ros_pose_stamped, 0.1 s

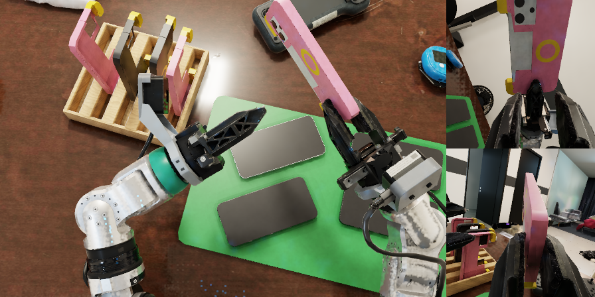R 351 -59 239, 61 71 34, 72 -68 14, 10. L 325 31 228, 62 -73 31, -48 -4 87, 34. Camera 120 25 705, 31 7 -95, 22 -98 0
right_pose: {position: {x: 0.3512, y: -0.0592, z: 0.2393}, orientation: {x: -0.502, y: -0.277, z: -0.768, w: 0.285}}
right_gripper: {position: 0.0105}
left_pose: {position: {x: 0.3246, y: 0.0307, z: 0.2277}, orientation: {x: 0.583, y: 0.087, z: 0.427, w: 0.686}}
left_gripper: {position: 0.0336}

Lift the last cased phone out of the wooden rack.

right_pose: {position: {x: 0.3495, y: -0.0623, z: 0.2348}, orientation: {x: -0.429, y: -0.379, z: -0.814, w: 0.094}}
right_gripper: {position: 0.0000}
left_pose: {position: {x: 0.3243, y: 0.0307, z: 0.2275}, orientation: {x: 0.583, y: 0.087, z: 0.427, w: 0.686}}
left_gripper: {position: 0.0343}
